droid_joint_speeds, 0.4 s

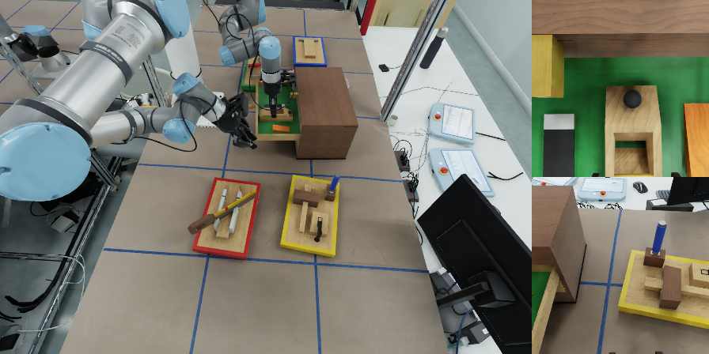R joints 20 -132 143 -45 67 71, 344 -471 276, 62 4 -79, 7 -100 0, 37. L joints -23 -166 -68 -82 -101 -77, 412 -182 167, 9 0 -100, 6 -100 1, 64. Camera 415 -1131 1006, -2 57 -82, 100 5 1

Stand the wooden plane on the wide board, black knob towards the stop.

[0.00, 0.00, 0.00, 0.00, 0.00, 0.00, 0.59, 0.00, 0.00, 0.02, -0.02, 0.00, 0.00, 0.27]
